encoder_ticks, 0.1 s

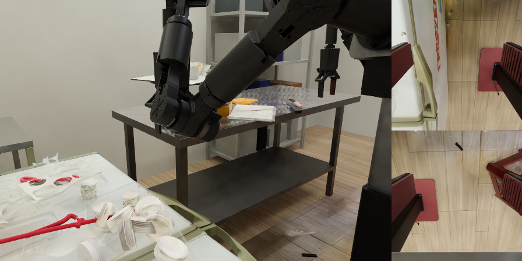R joints -71 61 125 -112 44 143 17, 430 -439 121, -3 -1 -100, -2 -100 1, 86. L joints 50 72 -94 -114 -47 142 -50, 378 460 139, 2 1 -100, 0 -100 -1, 86. Camera -324 926 394, 75 -59 -29, -62 -79 -1
1244,2745,3475,779,2548,3678,2236,86,2612,2868,973,756,1513,3667,1479,86

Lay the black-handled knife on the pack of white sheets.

1245,2744,3472,786,2541,3670,2239,86,2612,2869,973,756,1514,3668,1479,86
